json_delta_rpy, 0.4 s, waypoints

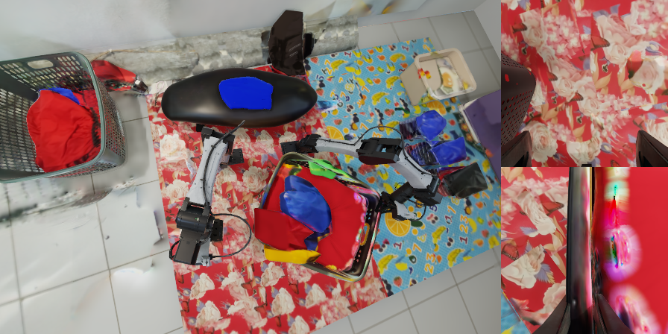R -394 -474 339, -54 41 -74, 52 85 10, 16. L -323 313 450, -34 -9 -93, 13 98 -14, 69. Camera -214 241 1160, 15 -16 -98, -17 -98 13

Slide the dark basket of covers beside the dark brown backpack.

{"right": {"position": {"x": -7.7, "y": -33.3, "z": -9.6}, "rotation": {"roll": 5.6, "pitch": -1.3, "yaw": 4.7}, "grip": 0.00}, "left": {"position": {"x": 0.0, "y": -0.1, "z": -0.1}}}
